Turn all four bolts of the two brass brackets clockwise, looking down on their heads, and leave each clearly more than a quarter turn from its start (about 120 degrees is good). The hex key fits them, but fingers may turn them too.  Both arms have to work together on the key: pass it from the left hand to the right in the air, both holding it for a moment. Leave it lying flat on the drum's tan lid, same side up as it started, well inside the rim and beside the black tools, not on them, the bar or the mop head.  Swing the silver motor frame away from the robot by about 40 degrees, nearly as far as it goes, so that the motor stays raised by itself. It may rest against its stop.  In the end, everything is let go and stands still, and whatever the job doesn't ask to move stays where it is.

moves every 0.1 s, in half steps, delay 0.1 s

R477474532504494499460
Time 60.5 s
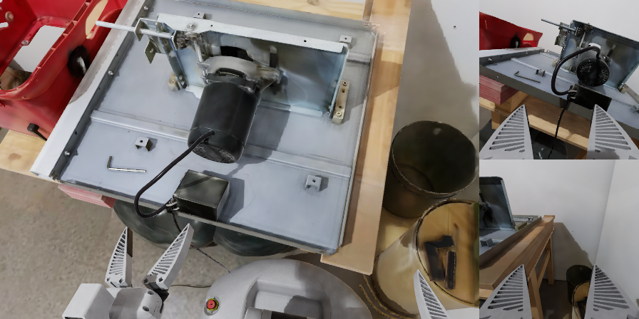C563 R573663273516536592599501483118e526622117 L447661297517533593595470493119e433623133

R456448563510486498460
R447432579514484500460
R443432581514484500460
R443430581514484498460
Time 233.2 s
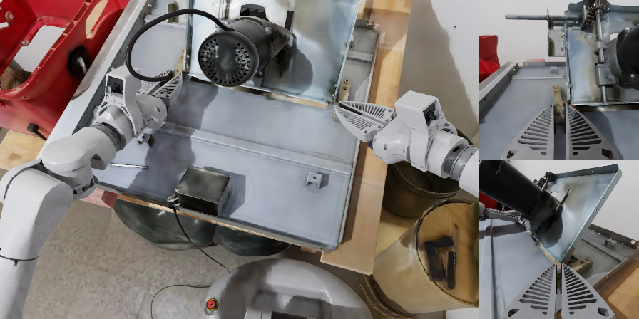C563 R535662358443542571578500562007e591644218 L448661385533543584593499464018e386631237

R502504500498514500500
R502504500498514500500
R504504499500514500500
R504504499500514502500
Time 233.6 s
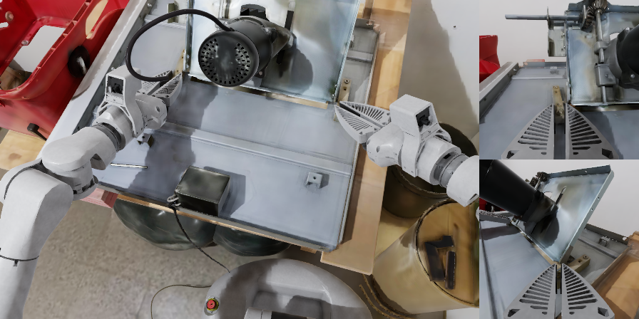C563 R535662358450542575583500556007e588647216 L448661385533543584593499464018e386631237

R502504500498514502500
R504504499498514500500
R504504499500514500500
R502504500500514500500
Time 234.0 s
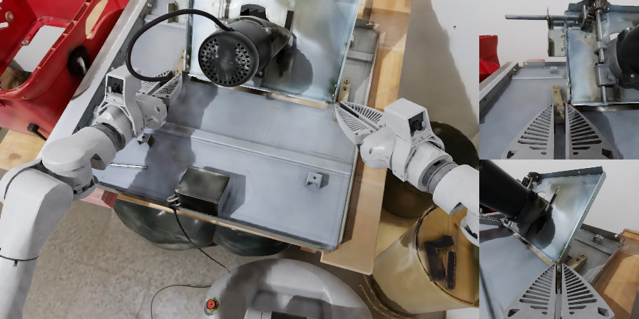C563 R535662358457542580588500548007e584650214 L448661385533543584593499464018e386631237

R504504499498514500500
R504504499498514500500
R504504499498514502500
R504504499500514502500
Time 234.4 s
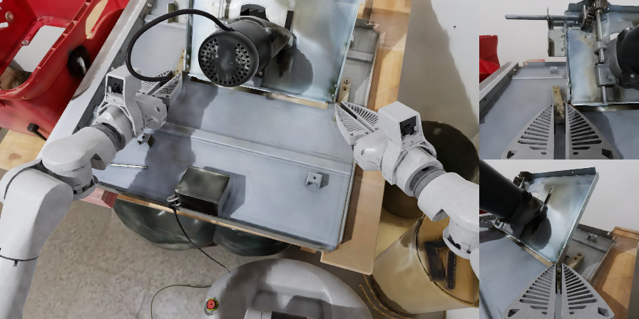C563 R535662358465542584592500539007e579654213 L448661385533543584593499464018e386631237

R504504499500514500500
R504504499498514500500
R504504499498514500500
R504504499500512500500
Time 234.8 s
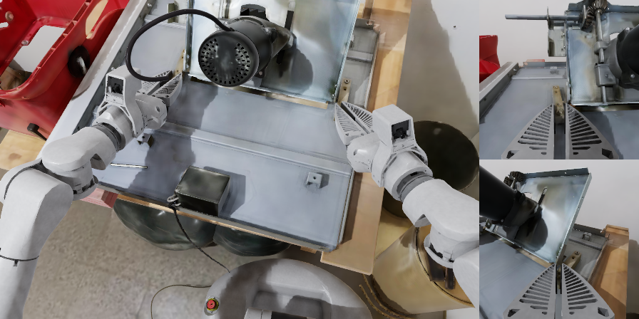C563 R535662358474542587596500529007e572657212 L448661385533543584593499464018e386631237

R504504499500512500500
R504504499498514500500
R504504499498514500500
R504504499500512500500
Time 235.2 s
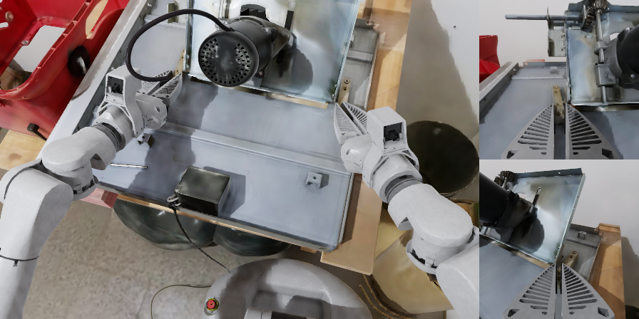C563 R535662358481542589598501520007e565658212 L448661385533543584593499464018e386631237

R504504499500512500500
R504504499500508500500
R504504499500506498500e504498501
R504504499e511498502
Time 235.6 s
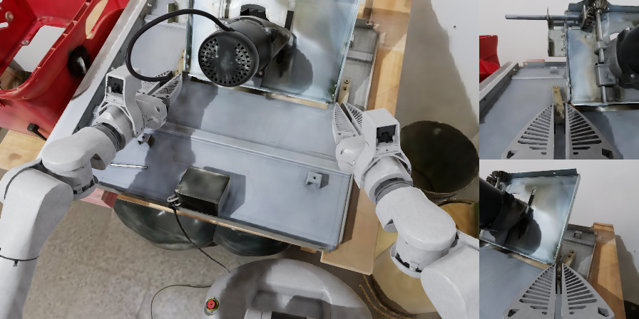C563 R535662358487542590599501514007e560659211 L448661385533543584593499464018e386631237

R504504499
R502504500
R502504500
R504504499
R504504499
R502504500
R502504500
R504504499498500500514
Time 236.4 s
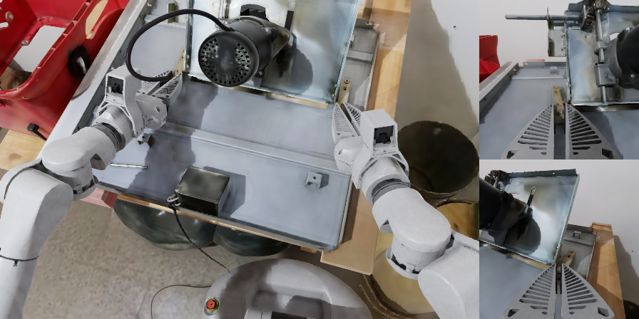C563 R535662358488542590599500513007e561659211 L448661385533543584593499464018e386631237

R504504499498500500510
R504504501498500500506
R509504503
R508504501
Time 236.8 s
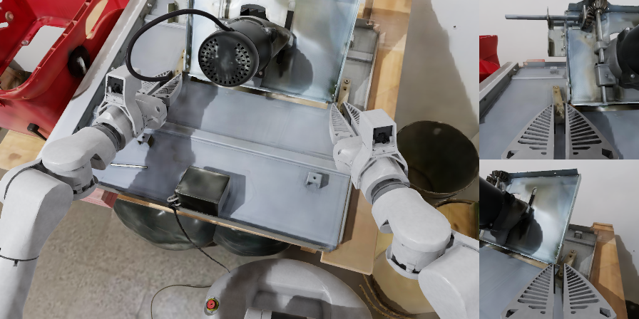C563 R535662358488542590599501513015e561659212 L448661385533543584593499464018e386631237

R508504501
R508504501 L500498498
R508502501
R509498503 L499494496
R507494503 L499490496
R513480496 L489478498
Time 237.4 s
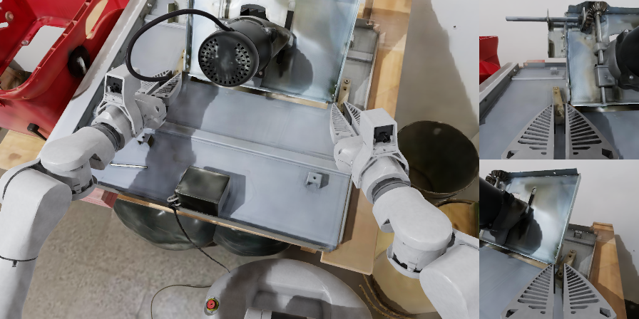C563 R535662358488542590599500513015e562659212 L448661385533543584593499464018e386630237

R521466490e520494509 L480466502
R522466500502492500508e554486509 L483470521500514500506
R532476510504484499508 L492480536498528500506
R537482524506476501504 L475482555500530502500
